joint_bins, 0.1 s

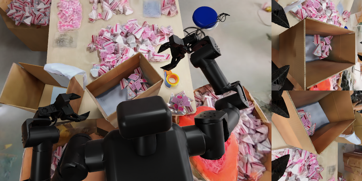R joints -29 -44 21 -103 -4 31 83, 461 -168 397, 2 70 -71, 100 -3 0, 95. L joints 41 37 39 -148 9 42 -74, 270 253 395, 31 -64 -71, -90 -44 0, 95. Camera 3 27 1342, 30 -4 -95, -15 -99 0

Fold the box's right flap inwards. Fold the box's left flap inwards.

128 128 128 128 128 128 128 243 128 128 128 128 128 128 128 244
